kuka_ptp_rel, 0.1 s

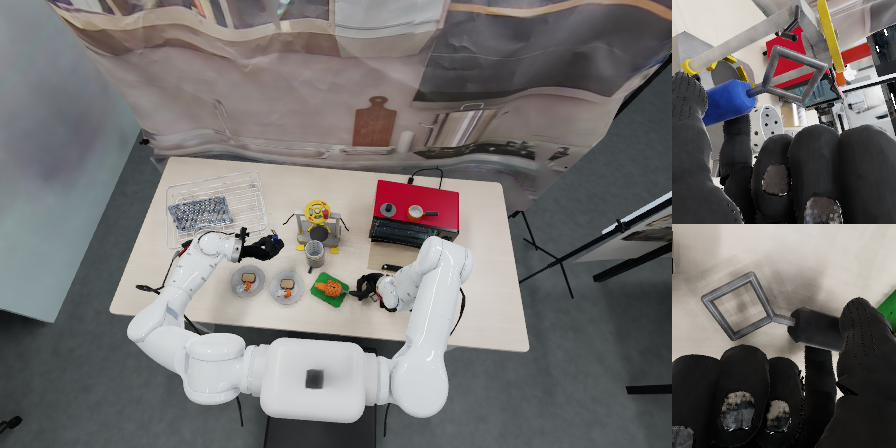R joints 10 -74 -84 -106 60 -6 -39, 324 -116 27, -42 71 -56, -76 6 65, 16, tips 0 -140 190, 5 -167 184, -4 -127 90, 6 -125 86, 10 -127 69. L joints 63 -36 -49 -78 146 21 71, 471 209 157, 85 -26 -46, -30 -95 -1, 18, tips -20 143 189, -16 164 178, -11 134 94, -1 132 79, 10 126 67. Camera -47 -36 1305, 46 2 -89, 7 -100 1

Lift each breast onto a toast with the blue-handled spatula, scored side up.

R: GRIP(0.4)
L: PTP_REL {A1 0.15, A2 0.18, A3 -0.02, A4 -0.13, A5 -0.03, A6 0.03, A7 0.02}
L: GRIP(0.0)
